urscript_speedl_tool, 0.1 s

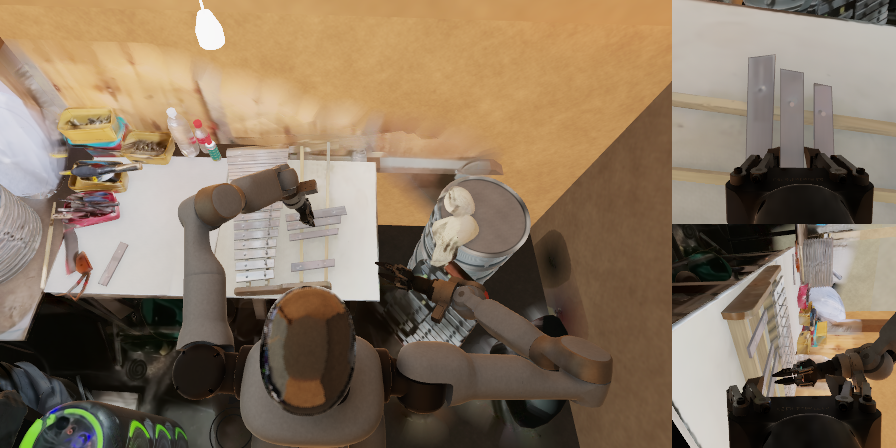R 162 1205 481, -86 25 45, -23 -97 10, 74. L -57 1317 713, 30 95 4, 13 0 -99, 30. Camera 1385, 2 88 47, 100 -2 0

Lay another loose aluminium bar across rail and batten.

speedl(in_tool([0.000, 0.000, 0.000, 0.00, 0.00, 0.00]), a=5) # right
rq_move(67) # right
speedl(in_tool([-0.003, -0.005, 0.015, 0.00, -0.03, 0.04]), a=5) # left
rq_move(255) # left
